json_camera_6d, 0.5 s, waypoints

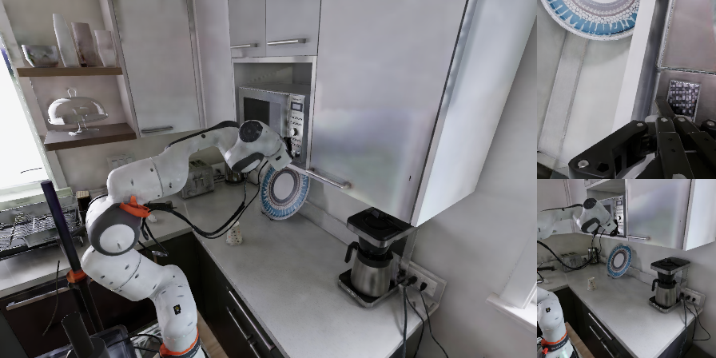R 87 -87 1051, 41 15 90, 24 -97 5, 0. Camera 897, 0 -91 -40
{"arm": {"position": [0.087, -0.087, 1.051], "rotation": [-0.880, -0.195, 0.434, 0.239, -0.970, 0.048], "gripper": 0.000}}

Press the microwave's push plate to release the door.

{"arm": {"position": [0.101, -0.101, 1.062], "rotation": [-0.884, -0.189, 0.428, 0.220, -0.975, 0.024], "gripper": 0.000}}
